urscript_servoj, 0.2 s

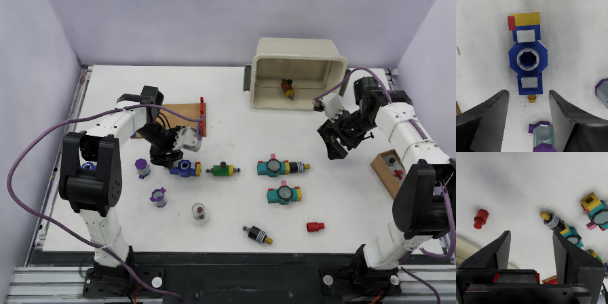R joints 1 95 78 -59 -18 -44, 332 -267 137, 25 32 -92, -75 66 3, 60. L joints -9 107 78 -58 30 86, 336 198 71, -5 -50 -87, -99 11 -1, 42. Camera -184 49 954, 52 -1 -85, -1 -100 1
servoj([0.0211, 1.6503, 1.3700, -1.0309, -0.3145, -0.7689]) # right
rq_move(93) # right
servoj([-0.1569, 1.8747, 1.3583, -1.0148, 0.5217, 1.5044]) # left
rq_move(141) # left

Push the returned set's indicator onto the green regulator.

servoj([0.0630, 1.7026, 1.3697, -1.0351, -0.4923, -0.9887]) # right
servoj([-0.1565, 1.8756, 1.3590, -1.0219, 0.5221, 1.5044]) # left
rq_move(140) # left
